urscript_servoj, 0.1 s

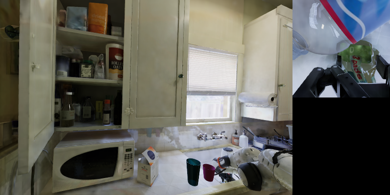R joints -44 90 -12 -36 8 141 51, 522 -633 17, 8 -25 -97, 98 -15 12, 60. Camera 87 496 743, 84 -55 -1, -55 -84 3
servoj([-0.7742, 1.5763, -0.2059, -0.6261, 0.1389, 2.4552, 0.8908])
rq_move(82)

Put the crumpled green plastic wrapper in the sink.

servoj([-0.7742, 1.5676, -0.2077, -0.6355, 0.1395, 2.4550, 0.8885])
rq_move(193)
